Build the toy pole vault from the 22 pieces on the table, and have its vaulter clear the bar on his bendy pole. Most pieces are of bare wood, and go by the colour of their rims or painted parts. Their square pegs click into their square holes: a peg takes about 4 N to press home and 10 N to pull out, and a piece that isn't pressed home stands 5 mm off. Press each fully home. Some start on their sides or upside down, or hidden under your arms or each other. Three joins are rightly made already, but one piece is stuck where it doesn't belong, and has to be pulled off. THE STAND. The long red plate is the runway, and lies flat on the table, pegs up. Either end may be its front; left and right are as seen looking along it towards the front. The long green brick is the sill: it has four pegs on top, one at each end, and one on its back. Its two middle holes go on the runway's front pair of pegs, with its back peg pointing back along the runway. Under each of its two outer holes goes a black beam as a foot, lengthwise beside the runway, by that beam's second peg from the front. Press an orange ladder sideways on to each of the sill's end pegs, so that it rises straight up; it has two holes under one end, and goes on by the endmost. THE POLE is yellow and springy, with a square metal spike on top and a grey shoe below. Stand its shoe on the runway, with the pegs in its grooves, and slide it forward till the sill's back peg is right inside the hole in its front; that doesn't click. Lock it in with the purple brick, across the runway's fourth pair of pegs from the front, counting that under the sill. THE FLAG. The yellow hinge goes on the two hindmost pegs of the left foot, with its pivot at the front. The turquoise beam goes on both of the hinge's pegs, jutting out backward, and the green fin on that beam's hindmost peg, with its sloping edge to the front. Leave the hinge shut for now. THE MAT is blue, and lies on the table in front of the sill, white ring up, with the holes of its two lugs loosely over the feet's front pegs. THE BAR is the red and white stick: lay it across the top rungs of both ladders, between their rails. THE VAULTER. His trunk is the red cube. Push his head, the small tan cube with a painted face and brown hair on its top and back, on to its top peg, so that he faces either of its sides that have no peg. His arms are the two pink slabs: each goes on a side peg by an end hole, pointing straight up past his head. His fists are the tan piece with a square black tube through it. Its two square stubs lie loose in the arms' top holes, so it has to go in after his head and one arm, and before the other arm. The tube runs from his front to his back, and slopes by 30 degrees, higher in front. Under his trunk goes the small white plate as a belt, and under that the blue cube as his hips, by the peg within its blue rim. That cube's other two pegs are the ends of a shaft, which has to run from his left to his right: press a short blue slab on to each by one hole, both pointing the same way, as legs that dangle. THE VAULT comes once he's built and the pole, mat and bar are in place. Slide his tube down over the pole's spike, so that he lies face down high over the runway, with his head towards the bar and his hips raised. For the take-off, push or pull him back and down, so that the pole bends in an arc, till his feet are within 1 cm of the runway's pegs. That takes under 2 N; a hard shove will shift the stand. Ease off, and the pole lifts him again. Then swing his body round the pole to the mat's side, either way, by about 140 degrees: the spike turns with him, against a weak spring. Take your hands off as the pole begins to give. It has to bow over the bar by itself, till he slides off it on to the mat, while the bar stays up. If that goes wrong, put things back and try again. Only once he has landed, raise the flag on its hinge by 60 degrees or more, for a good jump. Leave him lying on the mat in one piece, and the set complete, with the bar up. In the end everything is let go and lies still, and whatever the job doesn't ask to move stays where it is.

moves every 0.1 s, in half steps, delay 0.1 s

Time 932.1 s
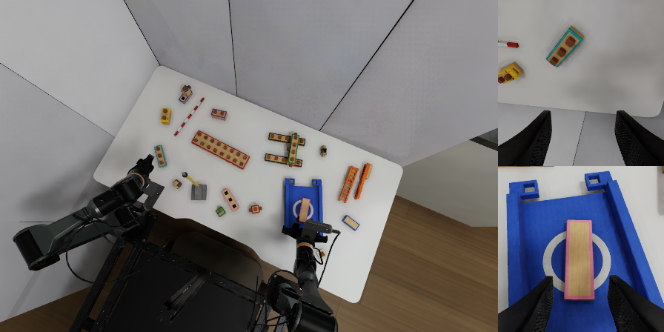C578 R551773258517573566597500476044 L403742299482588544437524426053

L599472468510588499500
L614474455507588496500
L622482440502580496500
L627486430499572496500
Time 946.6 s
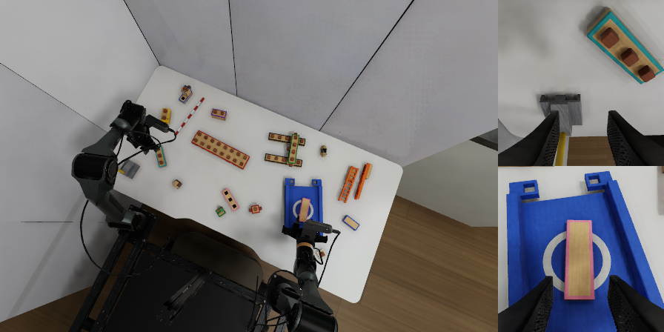C578 R551773258517573566597500476044 L395767325479594473585503447041

L636488480506508489508
L633492467502506490500
L623500447498506494500
L613506432492506497500
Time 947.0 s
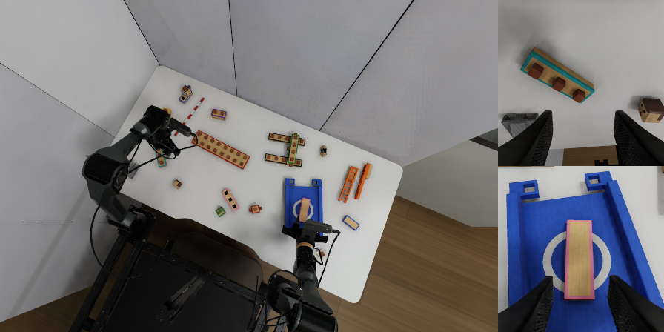C578 R551773258517573566597500476044 L417767321481595476581501442051

L582518408483506504500
L555528389475504511500
L515534395473502515500
L487534408476500515500
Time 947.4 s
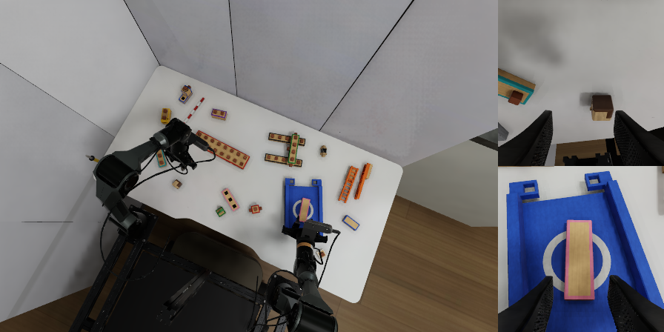C578 R551773258517573566597500476044 L429770307477592468579499439051

L484520445484500509500
L495508473493500504500
L506500492
L507496496
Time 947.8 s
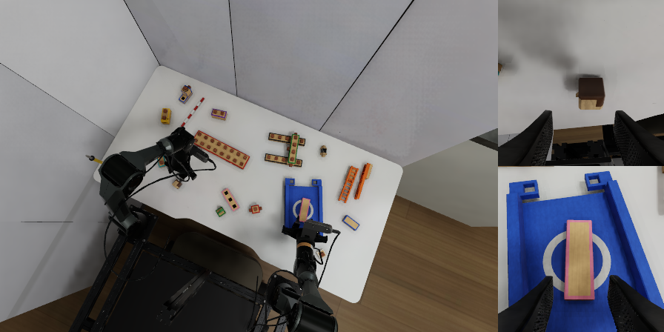C578 R551773258517573566597500476044 L427774299471587460579498438051

L507496496
L506496498
L506496498
L507498496
L507496496
L506496498
L506496498
L506496498
L506496498
L506496498
L506498498
L506498498
L504498499
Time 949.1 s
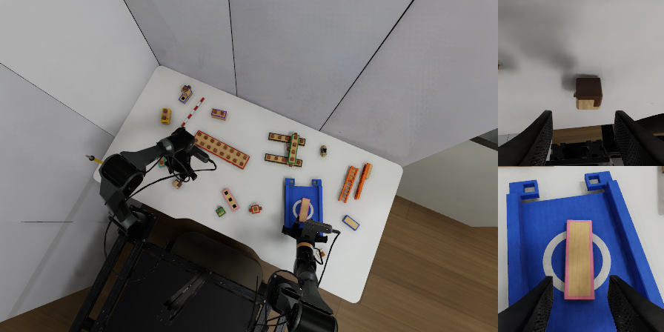C578 R551773258517573566597500476044 L427774298471587460579498439051

hold
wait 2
L497512490
L494526481
L494526481
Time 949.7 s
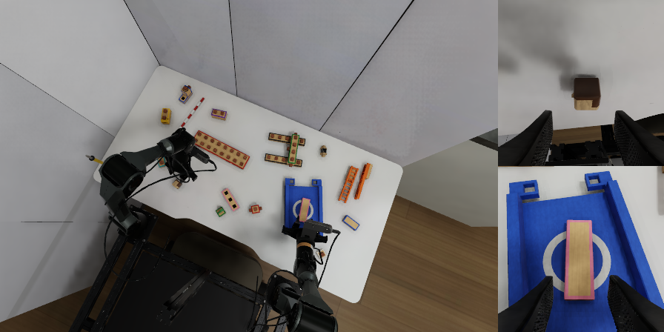C578 R551773258517573566597500476044 L427775297471587460579498438051

L495526485
L495524488
L495524488
L495522488
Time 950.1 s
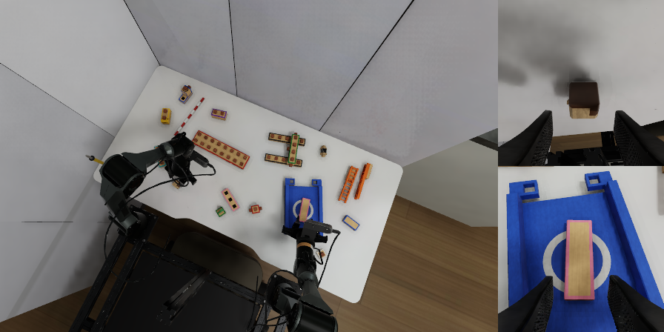C578 R551773258517573566597500476044 L426778295472587461579498438051

L495516491
L496516493
L493518492
L493520492
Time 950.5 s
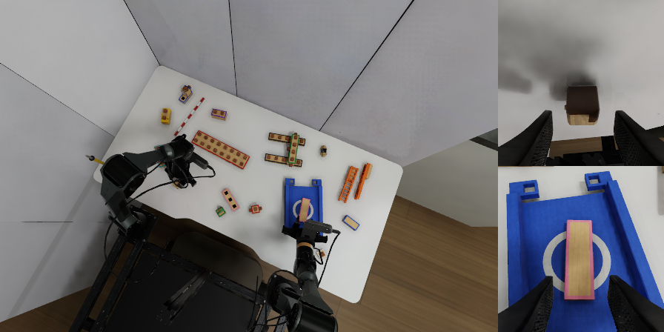C578 R551773258517573566597500476044 L426781293472588461579498438051

L493518492
L496514495
L497510497
L497506497498498501460
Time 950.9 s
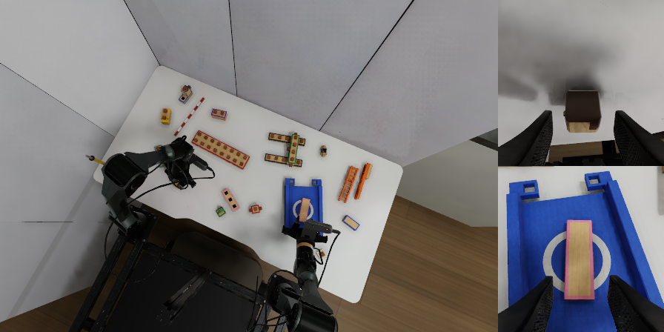C578 R551773258517573566597500476044 L425783293472588461579498438051

L497504497498498501460
L497504497498498501464
L497506497498500501473
L497506497498500501473
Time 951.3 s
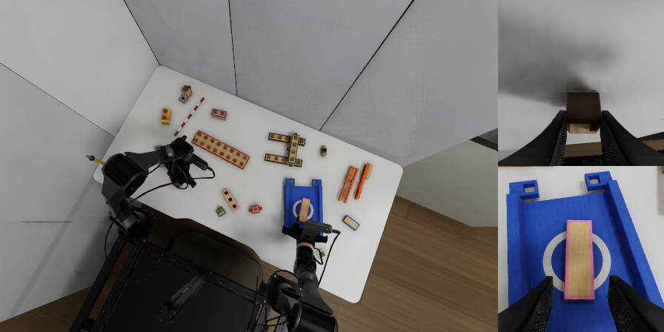C578 R551773258517573566597500476044 L425783293472588461579498439027

L497504497498500501473
L497504497
L497506497
L497506497
L497504497
L497504497
L497506497
L497506497
L497504497
L497504497
L497506497
L497504497
L497504497
L497506497
L497506497
L497504497
L497504497
L497506497
L497506497
L497504497
L497504497
L497506497
L497506497
L497504497
L497504497
L497506497
L497486497
L499468498500500500490
L505450503506502495490
L513436510511502491490
L541432517529512478490
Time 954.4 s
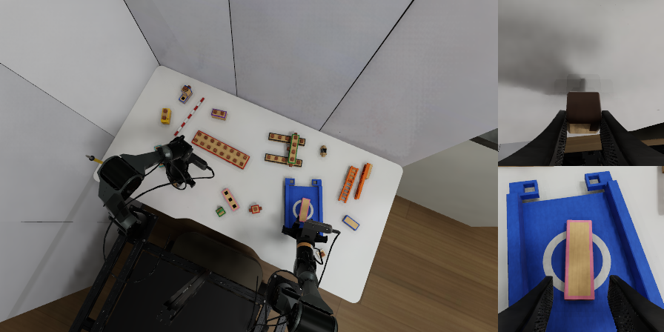C578 R551773258517573566597500476044 L425778293473589462579498438027

L566430522542520466490
L595442524552528453490
L608458521555532447490
L622472513553534442490
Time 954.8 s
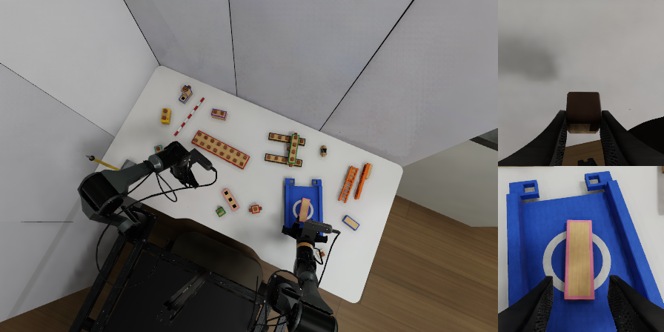C578 R551773258517573566597500476044 L437768295489598485571497429027

L633476507552534437490
L639474496547534435490
L644472487545536435490
L642468475539534435490
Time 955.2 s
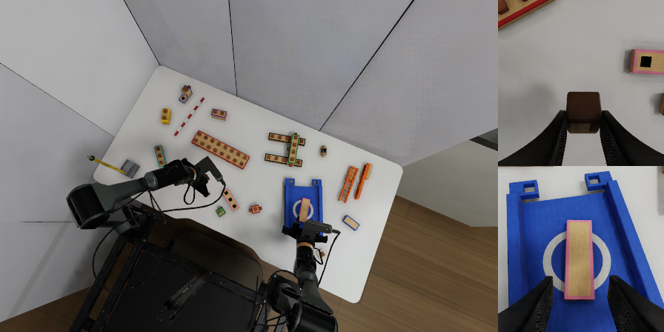C578 R551773258517573566597500476044 L457766294522597510555496416027

L637466466536534435490
L621464462532530439490
L605468460527526445490
L596474449522524446490
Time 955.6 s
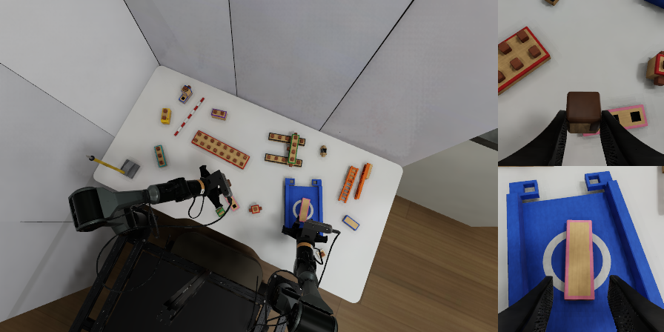C578 R551773258517573566597500476044 L478762287556581519537497407027

L595478439521524445490
L589488434520520446490
L580494434519518449490
L561508448516512463490
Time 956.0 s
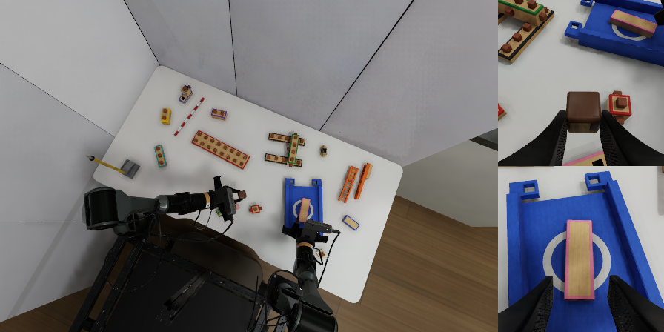C578 R551773258517573566597500476044 L493761276578560517523497403027

L545518464510508475490
L531522478507502486490
L522522486503500492490
L522518489503500492490
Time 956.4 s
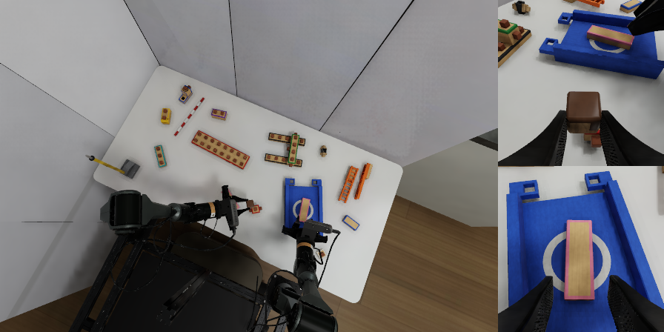C578 R551773258517573566597500476044 L499766269585551516519499402027

L525514492503500492490
L523502496503500492490
L518492500503500492490
L515486503502500493490
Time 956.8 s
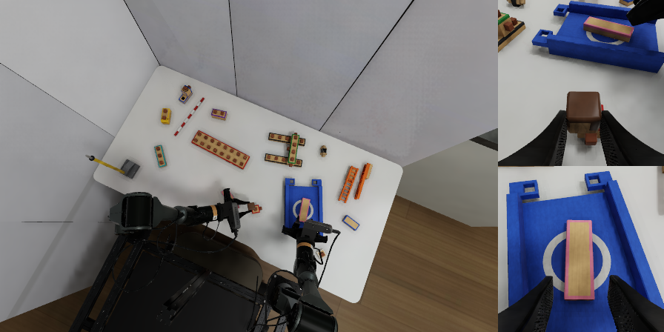C578 R551773258517573566597500476044 L500771268585551516519499402027

L515486503502500493490
L514486501502502493490
L514486501503502495490
L514488501503502495490
L513488502503500495490
L513486502503500495490
L514488501503502495490
L514488501503502495490
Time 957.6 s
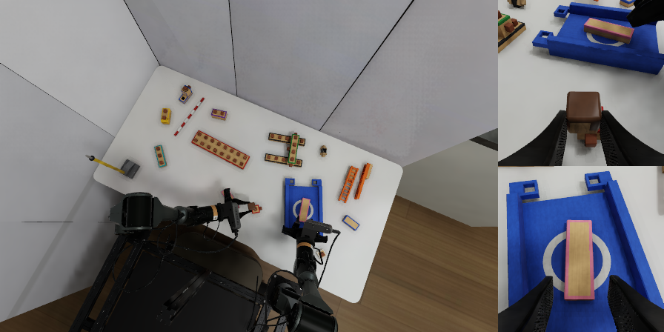C578 R551773258517573566597500476044 L500771268585550517520499402027

L513488502502502493490
L513488502503502495490
L513488502503500495490
L513488502503502495490
L513488502503502495490
L513488502503502495490
L513488502503500495490
L513488502503500495490
L513488502503502495490
L513488502503502495490
L513488502503502495490
L513488502503502495490
L513488502503502495490
L513488502503502495490
L511494501
L507500499502500496490
L506504498
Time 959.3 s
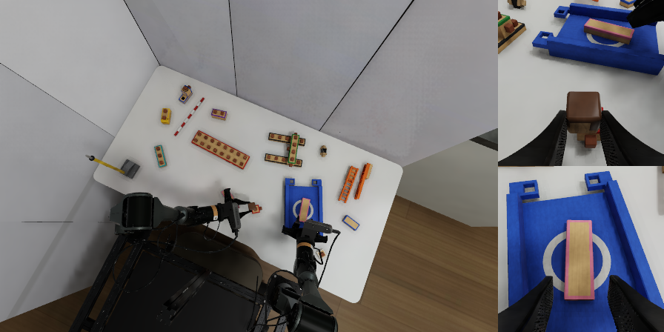C578 R551773258517573566597500476044 L500771268585550517520499402027

L510502497503500495490
L513502497502500493490
L517500498502500493490
L520498499502498493490
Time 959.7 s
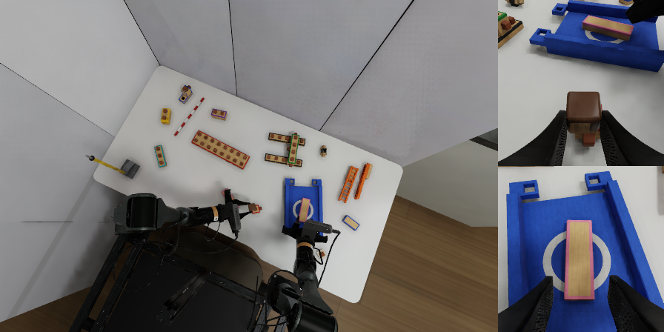C578 R551773258517573566597500476044 L501773267585550517519500402027

L517494498503500495490
L513492500
L511492501
L511492501
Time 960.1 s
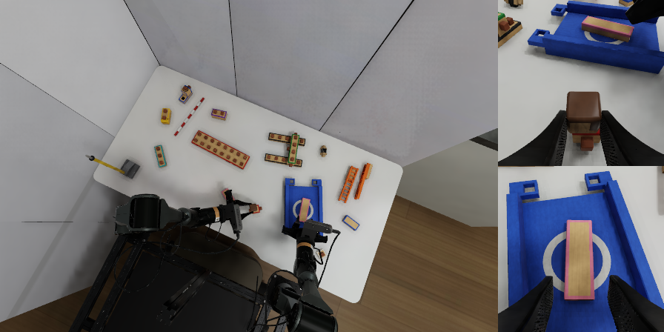C578 R551773258517573566597500476044 L502773267585549517520500402027

L508492501
L508492501
L508494501
L508494501
L508492501
L508492501
L508492501
L508492501
L508492501
L508492501
L506492500
L506494500
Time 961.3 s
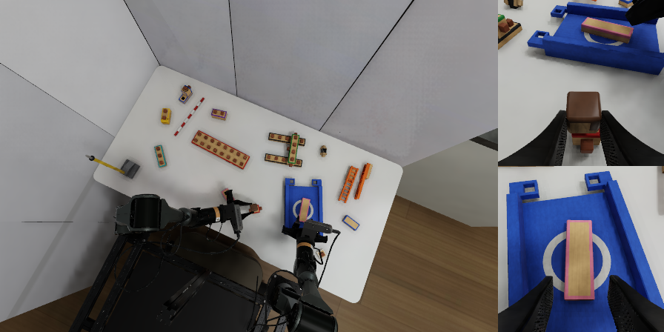C578 R551773258517573566597500476044 L502773267586548517519500402027

L506494500
L506494500
L506494500
L506494500
L506496500
L503498500
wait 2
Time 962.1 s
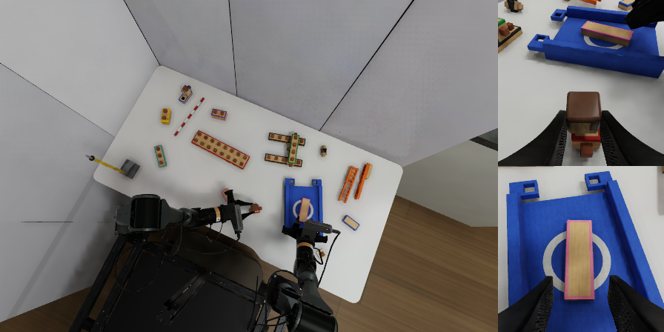C578 R551773258517573566597500476044 L503773267586547517519501402027

hold
L502502499
L503506497498500501490
L505508496
L505508496
L503506497
hold
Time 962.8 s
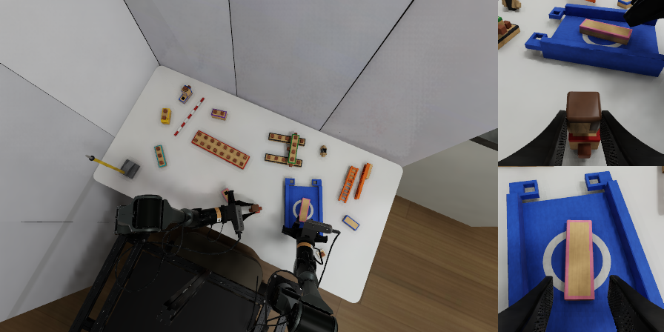C578 R551773258517573566597500476044 L504774266586548517519501402027

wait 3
L502500499
L502502499
L502502499
L502504499
L502506499
